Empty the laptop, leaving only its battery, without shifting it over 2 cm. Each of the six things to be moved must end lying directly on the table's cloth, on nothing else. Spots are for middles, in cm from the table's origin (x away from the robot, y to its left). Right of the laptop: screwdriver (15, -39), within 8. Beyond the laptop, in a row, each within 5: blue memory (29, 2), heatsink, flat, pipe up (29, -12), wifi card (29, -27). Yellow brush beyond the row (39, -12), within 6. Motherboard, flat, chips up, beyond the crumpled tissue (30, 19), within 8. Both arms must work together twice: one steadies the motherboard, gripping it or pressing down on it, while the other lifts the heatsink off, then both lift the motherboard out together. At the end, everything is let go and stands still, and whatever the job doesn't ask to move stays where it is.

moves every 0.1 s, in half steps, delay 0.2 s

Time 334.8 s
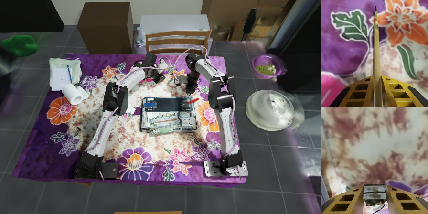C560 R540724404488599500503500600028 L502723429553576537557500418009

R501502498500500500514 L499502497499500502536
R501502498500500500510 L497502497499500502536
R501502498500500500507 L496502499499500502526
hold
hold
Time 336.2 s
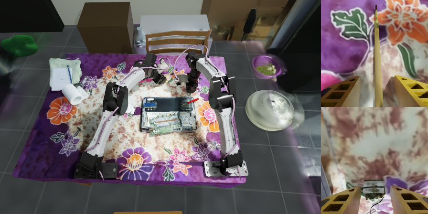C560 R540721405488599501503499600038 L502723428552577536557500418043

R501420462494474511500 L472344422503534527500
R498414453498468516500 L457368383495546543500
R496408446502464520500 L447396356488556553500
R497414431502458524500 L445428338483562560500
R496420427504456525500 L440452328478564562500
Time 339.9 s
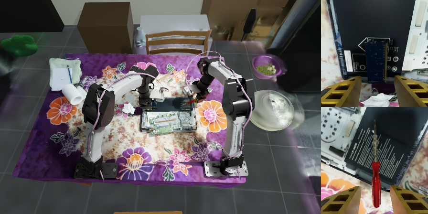C560 R543711379470594485455500589038 L479713373507600501504501400043

R500530500 L502530501
R501526498 L502526501
R501518498 L502518501
R501514498 L501512498
R501510498 L501510498
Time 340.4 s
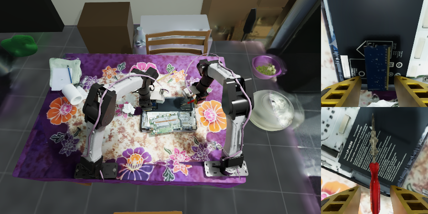C560 R543715379469594485455500589038 L479716374507600501504501400043

R501510496 L499510497
R501510496 L499510497
R501510496 L499508497
R501506498 L499508497
L501504498
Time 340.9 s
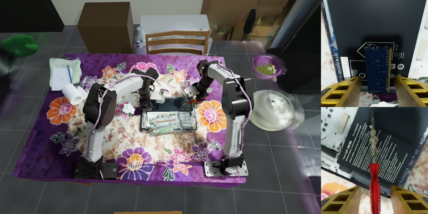C560 R543716379469594485456500590038 L479717374507600502504501400044

hold
hold
hold
R501500498500500500469 L501502498498498499477
R500500500500500500469 L501502498498498499477
R500500500500500500486 L499502502500500500487
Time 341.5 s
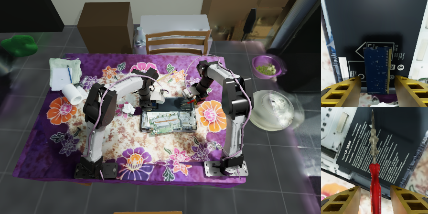C560 R543717379469594485456500590029 L479717373507600501505501400039

R500498500500500500494 L499502504500500500492
R500498500500500500494 L499502504500500500492
R500498500500500500494 L499502504500500500492
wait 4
R500482500 L499486502
R500466500 L501470503
R514452496500506500490 L495454513500492500490
R529440495502514501490 L491440525502482501490
R556448486502524501490 L482442540502470501490
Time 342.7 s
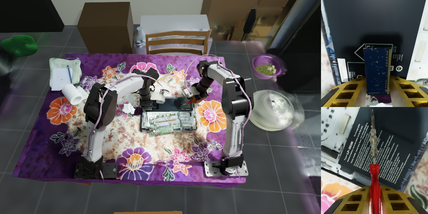C560 R543716379470594484456501590013 L480717374507600500505500400029

R575452480506532500490 L471454551500458500490
R558462480506526500490 L468472537497464501490
R557476484506528500490 L464484536497462503490
R558486491508530501490 L468486537497460503490
R571494485508534501490 L471484553499454502490
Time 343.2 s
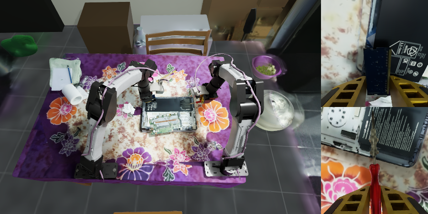C560 R555711375468594487472503596013 L478712383508600503522501402029

R582492489511538500490 L465484562501450503490
R559486500513528500490 L468482542501462503490
R551496501513520500490 L466492541501466503490
R549506500513516500490 L471498541501470504490
R546512495511512500490 L473502548501472503490
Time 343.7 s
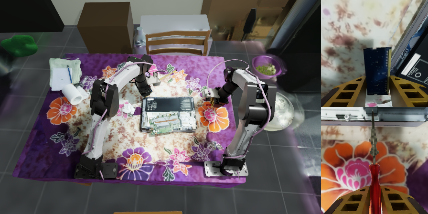C560 R569713370466594493494505600013 L474714393507600503545500411029

R539514503511508498490 L472510537501480503490
R526510511513502498490 L473510522501488504490
R515510512513496498490 L481506517501492503490
R512512508511496498490 L487502519504496501490
R510512508509496499490 L489496519506496500490
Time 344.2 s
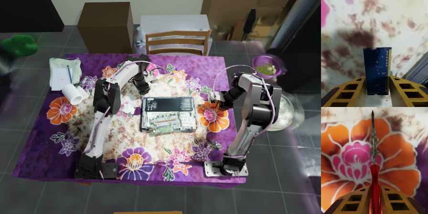C560 R576718368466594497502504600013 L471721399506600502555498417029

R510510508509496499490 L489488519508496501490
R508510507507496498490 L491486518508498501490
R504516506504496499490 L493492514506498500490
R503518503 L492498510
R501522503 L490502509
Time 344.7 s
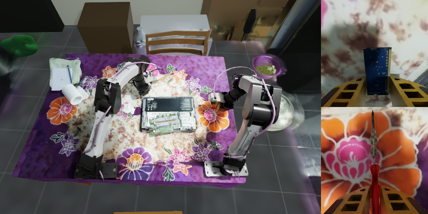C560 R577720369466594499501501600013 L471724401506600502556498417029

R501516503 L489500507
R502508505 L488498504
R503508503 L489500502
R503508503 L489500502
R503508503 L489500502
R503508503 L489500502
R502508505 L489500502
R501508503 L489500502
